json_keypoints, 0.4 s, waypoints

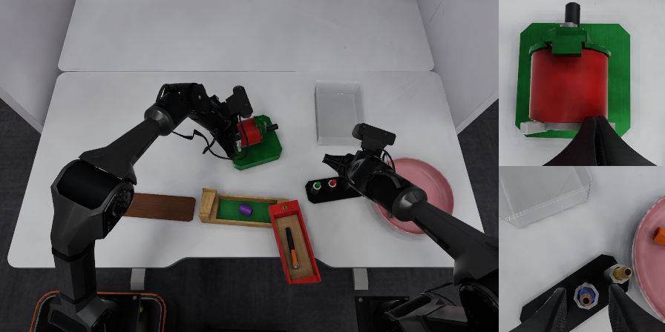R 322 -252 135, 45 -19 -87, -39 -92 0, 30. L 419 31 116, 13 -40 -91, -95 -31 0, 0. Camera -4 -4 876, 41 0 -91, 0 -100 0
{"right": {"points": [267.2, -229.8, 239.6, 331.4, -229.3, 135.2, 311.9, -275.6, 135.1]}, "left": {"points": [403.2, 79.3, 225.2, 409.0, 27.8, 116.5, 428.0, 34.0, 116.4]}}

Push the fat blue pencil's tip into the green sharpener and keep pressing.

{"right": {"points": [267.4, -229.7, 239.7, 331.6, -229.1, 135.2, 311.9, -275.8, 135.2]}, "left": {"points": [425.4, 87.8, 243.1, 430.7, 35.8, 134.6, 450.1, 42.2, 134.4]}}
